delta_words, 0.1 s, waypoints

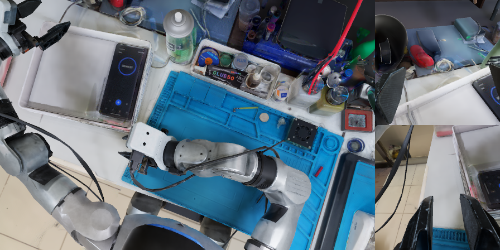R -127 608 57, -88 44 17, 26 16 95, 25. L -276 564 319, 62 32 71, 77 -11 -63, 82. Camera 765, 0 99 16, 100 0 0

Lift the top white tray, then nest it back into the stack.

R left 47 down 23 away 34 tipaway 2 ccw 1 tipright 9 close 3 L right 2 up 2 cw 1
